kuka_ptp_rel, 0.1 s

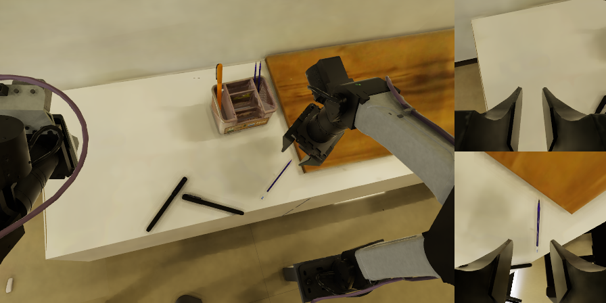R joints 6 92 62 -53 0 56, 273 -252 69, 11 2 -99, -76 -64 -9, 45. L joints -23 64 50 -20 -10 -9, 319 200 198, 82 -16 -54, -17 -98 3, 24. Camera 65 18 737, 33 -16 -93, -19 -98 10

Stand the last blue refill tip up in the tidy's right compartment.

R: PTP_REL {A1 -0.06, A2 0.11, A3 0.06, A4 0.08, A5 -0.01, A6 -0.07}
R: GRIP(43.7)
L: PTP_REL {A1 2.58, A2 -1.03, A3 -0.15, A4 -0.27, A5 0.99, A6 0.74}
L: GRIP(23.8)
